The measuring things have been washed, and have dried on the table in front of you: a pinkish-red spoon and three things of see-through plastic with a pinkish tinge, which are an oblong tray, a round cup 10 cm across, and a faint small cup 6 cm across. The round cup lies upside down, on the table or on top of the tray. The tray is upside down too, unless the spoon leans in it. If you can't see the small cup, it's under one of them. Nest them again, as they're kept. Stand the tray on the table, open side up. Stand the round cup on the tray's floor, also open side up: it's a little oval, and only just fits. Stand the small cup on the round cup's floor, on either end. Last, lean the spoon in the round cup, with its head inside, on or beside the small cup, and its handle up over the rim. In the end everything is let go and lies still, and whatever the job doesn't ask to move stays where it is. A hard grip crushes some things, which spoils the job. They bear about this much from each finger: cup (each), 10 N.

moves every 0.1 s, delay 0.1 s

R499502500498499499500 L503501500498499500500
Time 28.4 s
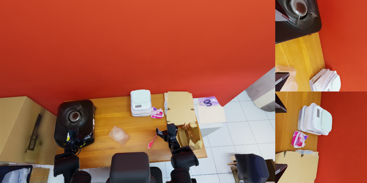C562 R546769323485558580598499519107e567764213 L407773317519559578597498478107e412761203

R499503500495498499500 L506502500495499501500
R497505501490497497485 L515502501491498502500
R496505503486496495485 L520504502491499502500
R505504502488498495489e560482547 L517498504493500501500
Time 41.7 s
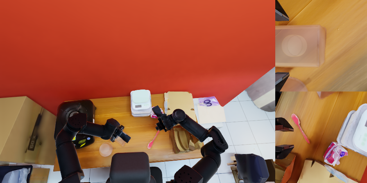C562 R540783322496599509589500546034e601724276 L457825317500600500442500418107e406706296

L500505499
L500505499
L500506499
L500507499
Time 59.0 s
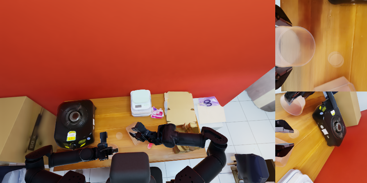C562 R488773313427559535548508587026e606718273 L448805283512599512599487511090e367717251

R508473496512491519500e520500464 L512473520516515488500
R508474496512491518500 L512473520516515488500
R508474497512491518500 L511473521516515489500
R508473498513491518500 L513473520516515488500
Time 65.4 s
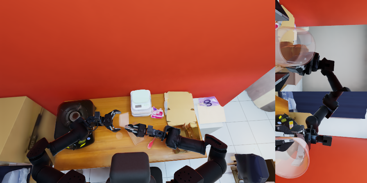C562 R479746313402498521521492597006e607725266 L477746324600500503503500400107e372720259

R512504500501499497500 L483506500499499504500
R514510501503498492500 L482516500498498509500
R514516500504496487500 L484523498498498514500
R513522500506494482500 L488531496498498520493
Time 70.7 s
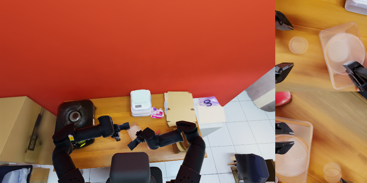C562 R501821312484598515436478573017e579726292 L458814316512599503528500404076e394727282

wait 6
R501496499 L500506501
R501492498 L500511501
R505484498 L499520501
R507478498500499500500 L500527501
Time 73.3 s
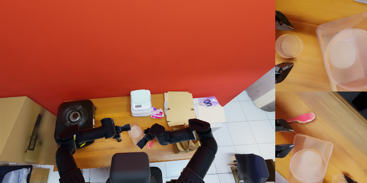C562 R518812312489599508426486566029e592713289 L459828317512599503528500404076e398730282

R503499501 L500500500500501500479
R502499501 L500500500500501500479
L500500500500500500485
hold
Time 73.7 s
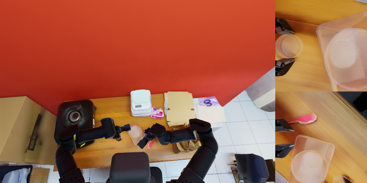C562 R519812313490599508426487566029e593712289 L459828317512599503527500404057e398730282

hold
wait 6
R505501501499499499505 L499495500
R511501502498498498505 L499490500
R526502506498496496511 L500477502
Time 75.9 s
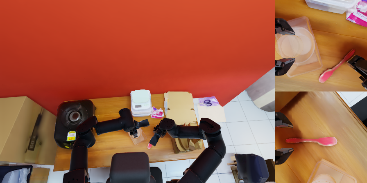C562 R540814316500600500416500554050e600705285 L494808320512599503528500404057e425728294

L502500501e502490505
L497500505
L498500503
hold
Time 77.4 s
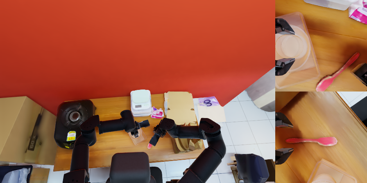C562 R540814316500600500416500554050e600705285 L494820322512599504528500404057e428727295

L501511498
L501509498
L501507498
L501506498
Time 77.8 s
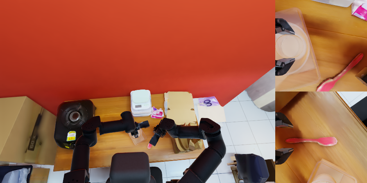C562 R540814316500600500416500554050e600705285 L494823322512599504528500404057e429728294

L501506499
L502505498
L501505498
L502505498
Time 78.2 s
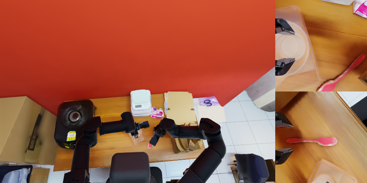C562 R540814316500600500416500554050e600705285 L494825322512599504528500404057e430729294

L501504498
L501502498499500500507
L501501499499500500507
L501500500500500500506
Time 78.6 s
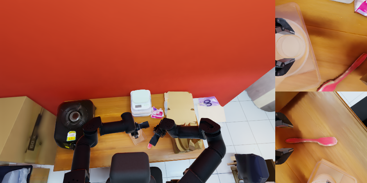C562 R540814316500600500416500554050e600705285 L494826322512599503528499404062e430729294

hold
hold
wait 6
R499505500 L500497499
R498510500500501500500 L500493499
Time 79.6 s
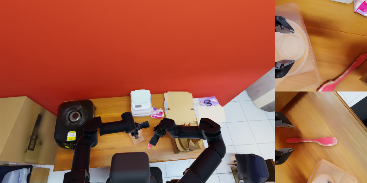C562 R540814316500600500416500554050e599705285 L494826322512599503528500404063e430729294

R496519500500502500500 L500484501
R494526499 L499477503
R494528498499502500500 L496471504
R495526498 L493469503
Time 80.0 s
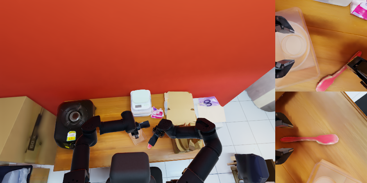C562 R538823317500600500417500556050e595710288 L494818321511599502528499404063e427726295

R497522499 L482472503501500498500
R499517499 L477477503501500497500
R499511499 L478485503e474483502
R499508498 L486491502e484484503
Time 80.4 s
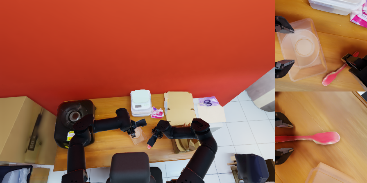C562 R538830317500600500418500557050e592714289 L488809321514599503528498404063e419722295

R499507498 L486495503501500499500
R500504499 L484496502
L485496501
L487496501500500499500
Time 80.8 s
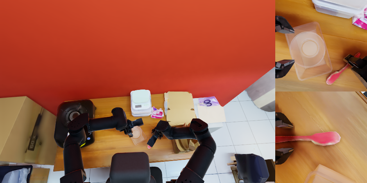C562 R538832317500600500418500557050e591715289 L483806321515599503528499404063e413718295

L489498501e489489500
L490499502e491489501
L492499502
L494499501
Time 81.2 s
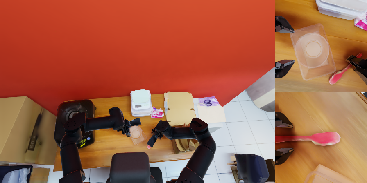C562 R538832316500600500418500557050e591715289 L479806321516599503528499404063e410715295

L494499500
L494498500
L493498501500500499500
L494499501
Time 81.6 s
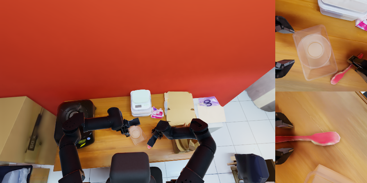C562 R538832316500600500418500557050e591715289 L478805321517598503527498404063e408714295

R500500500500500500494 L495500501
R500500500500500500494
R500500500500500500488
R500500500500500500488
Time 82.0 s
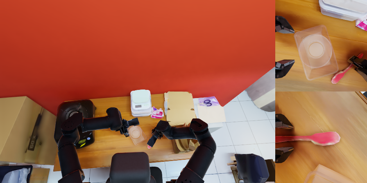C562 R538832316500600500418500557043e591715289 L477805321517598503527498404063e407714294

R500500500500500500488
R500500500500500500488
R500500500500500500488
R500500500500500500488
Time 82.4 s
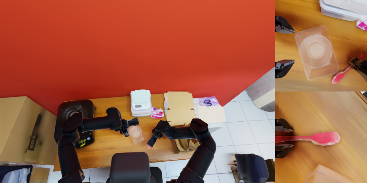C562 R538832316500600500418500557026e591715289 L477805321517598503527498404063e407714294

R500500500500500500488
R500500500500500500488
R500500500500500500490
R500500500500500500492
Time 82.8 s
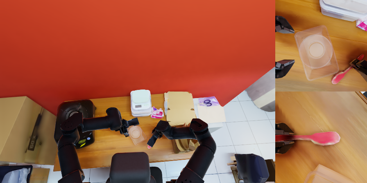C562 R538832316500600500418500557014e591715289 L477805321517598503527498404063e407714294

R500500500500500500495
R500500500500500500495
R500500500500500500504
hold
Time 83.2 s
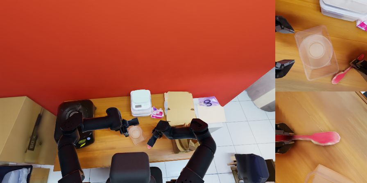C562 R538832316500600500418500557014e591715289 L477805321517598503527498404063e406714294

hold
hold
R500496500 L494498500
R500491500 L489497500
R500481500 L475493500
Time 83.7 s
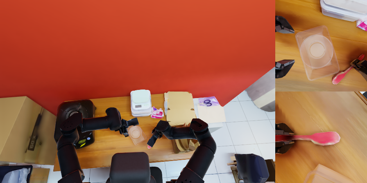C562 R538830316500600500418500557014e592714289 L475804321517598503528498404063e403712293

R500473501 L465489500
R499463503 L453486501
R499456504 L449484500
R492458509503503499500 L451485500
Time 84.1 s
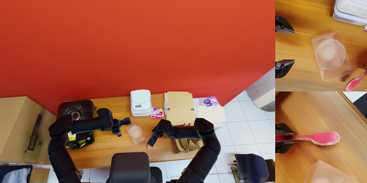C562 R538818315501600499417501556014e595709288 L458799320517598503527498404063e392707287

R486462514505505497500 L457486500
R474471518507507495500 L471490500
R466477522508509493500 L481493500e486498487
R457484524509510492500e455513528 L492497500e493502493
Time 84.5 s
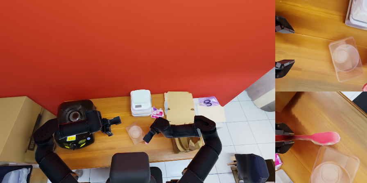C562 R530805323509599508425502566014e590706292 L445795320517598503527499404063e382702280

R453489525510511491500e444517529 L498499499
R457494521508510492500
R463495518507508494500
R476496513505505496500
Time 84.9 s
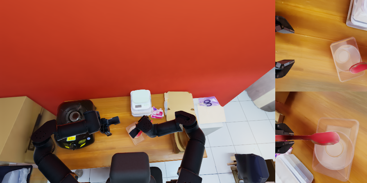C562 R516802331521596517435501576014e573709300 L444795320517598503527498404063e381702279

R483498508503503497500
R493499504501502498500
R497500500
hold
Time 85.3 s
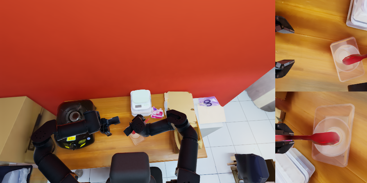C562 R510801334525595520438500578014e563711303 L444795320517598503527498404063e381703279

hold
R501504499
R501509499
R500514499
R500516499
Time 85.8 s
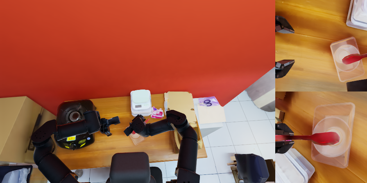C562 R511803335526595520438500579014e563712302 L444795320517598503528498404063e381703279

R500512498
R500510499
R499510500
R500508499
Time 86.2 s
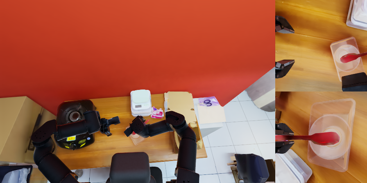C562 R511808335526595520438500579014e562715302 L444795320517598503528498404063e381703279

R500507498
R500507500
R500508500
R500506499
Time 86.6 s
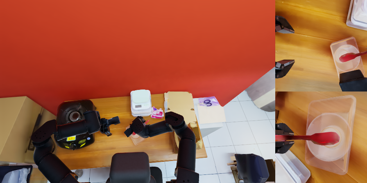C562 R511811334526595520438500579014e561717301 L444795320517598503528498404063e381703279

R499505499e501508497
R499505500e501509497
R501504498500501500517
R501502499500501500517
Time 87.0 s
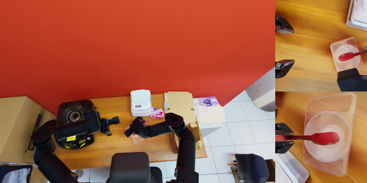C562 R511812334526594520438500578017e561719301 L444795320517598503528498404063e381703279

R500500499500501500513
hold
hold
hold
